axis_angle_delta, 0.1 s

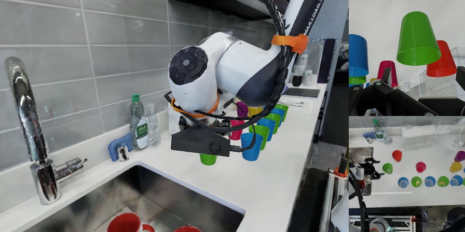R 402 -17 120, 29 -66 -69, 92 39 1, 88. Camera 103 470 375, 63 -71 -31, -75 -66 -4

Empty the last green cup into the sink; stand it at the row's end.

position: 0.0 0.2 -0.1; rotation: 0.38 0.62 0.68 1.5
